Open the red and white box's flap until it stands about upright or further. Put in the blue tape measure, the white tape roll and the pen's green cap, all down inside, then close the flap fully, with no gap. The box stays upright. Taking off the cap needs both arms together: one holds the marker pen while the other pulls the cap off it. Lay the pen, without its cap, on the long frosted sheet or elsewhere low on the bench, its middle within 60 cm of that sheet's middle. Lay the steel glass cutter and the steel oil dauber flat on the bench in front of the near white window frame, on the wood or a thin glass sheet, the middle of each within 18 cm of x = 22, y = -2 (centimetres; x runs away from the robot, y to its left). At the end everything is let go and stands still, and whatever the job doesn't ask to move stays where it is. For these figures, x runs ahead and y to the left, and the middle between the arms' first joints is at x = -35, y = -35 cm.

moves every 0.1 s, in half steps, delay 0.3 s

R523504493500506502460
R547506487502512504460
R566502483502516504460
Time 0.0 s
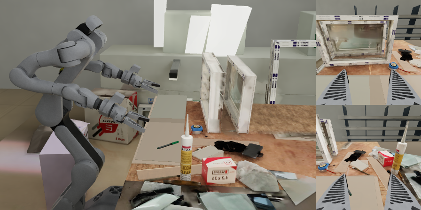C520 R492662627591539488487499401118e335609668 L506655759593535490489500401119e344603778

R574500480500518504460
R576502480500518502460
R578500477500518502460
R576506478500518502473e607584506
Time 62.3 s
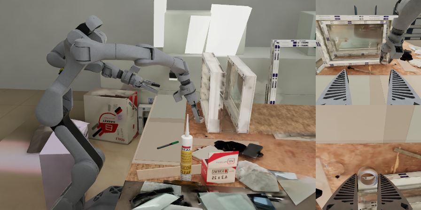C520 R565694721535594502510494599059e485590655 L506655759593535490489500401119e344603778

R495480432502522500490
R494478428504524502490
R494478426504524500490
R494478424502524500490
R492478424502524500490
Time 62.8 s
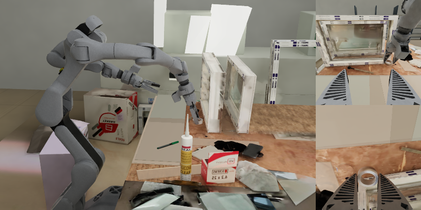C520 R562693712534594500520493598058e486587646 L506655759593535490489500401119e344603778

R494478424502524500490
R494480424502524500490
R493482422502524500490
R493484420502524500490
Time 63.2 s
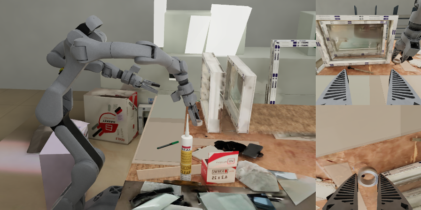C520 R560689698533594496535492593058e485583633 L506655759593535490489500401119e344603778

R495486420502524498490
R497486420502524498490
R495486420502526500490
R499486418502526500490
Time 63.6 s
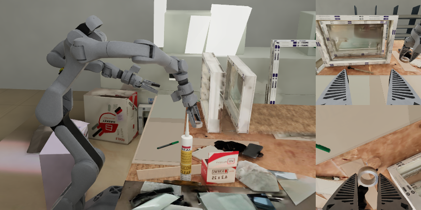C520 R558686684533594493549490587058e483580623 L506655759593535490489500401119e344603778

R499488420502524498490e482476462
R501490419502524498490e482474464
R508484423502524496490
R510486422502524496490
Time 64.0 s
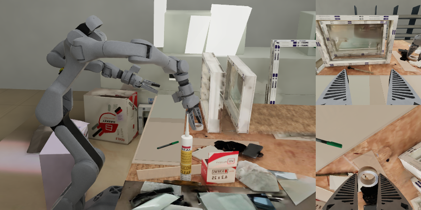C520 R557684669531594489562489578058e480578614 L506655759593535490489500401119e344603778

R507490421502524498490
R507492421502524498490
R509492419500526496490
R511494418500526496490
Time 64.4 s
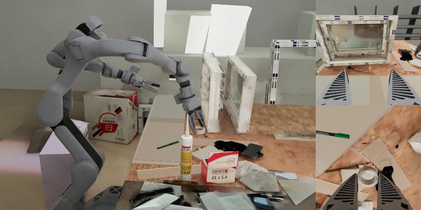C520 R558682656531594485572487568058e476575608 L506655759593535490489500401119e344603778

R509496420502524498490
R511496420502524498490
R515496420500524496490e488494485
R515498420500524496490e491496487
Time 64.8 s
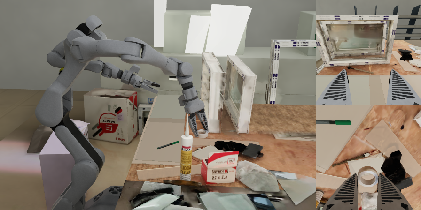C520 R560680640530593481583485554058e473575603 L506655759593535490489500401119e344603778

R520494421501524494490
R520496421501524494490
R516500422502524496490
R516500424502524496490
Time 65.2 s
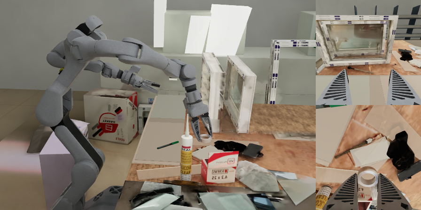C520 R563680625529593477590482541058e470575600 L506655759593535490489500401119e344603778

R518498424501524494490
R518498426501522494490
R516500426500520496490
R516500426500516496490
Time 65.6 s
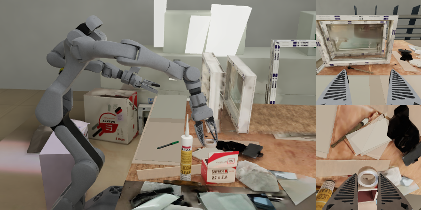C520 R566679610528592473594479526058e469576598 L506655759593535490489500401119e344603778

R515502432502512498490
R510502459502508498490
R508504465
R510504463502504498490
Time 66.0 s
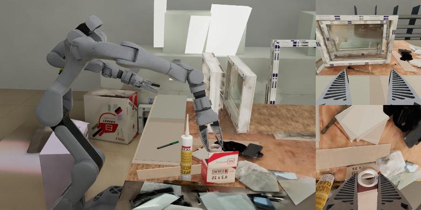C520 R570679595527591469596476515058e468578597 L506655759593535490489500401119e344603778

R510502459
R507502473
R506502479500502500490
R506502481
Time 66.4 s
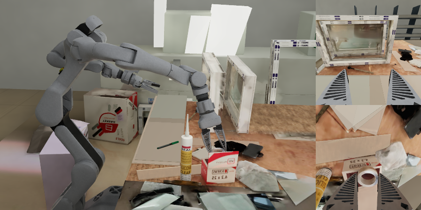C520 R572679587527591469596475511058e467580597 L506655759593535490489500401119e344603778

R506502485
R505502487
R505500491
R505500491
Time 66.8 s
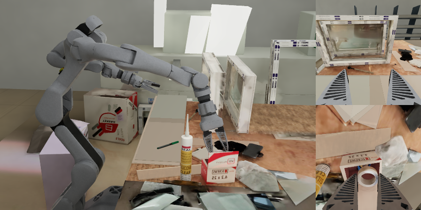C520 R573680582527591468596475510058e467581597 L506655759593535490489500401119e344603778

R505500491
R505502491
R505500493
hold
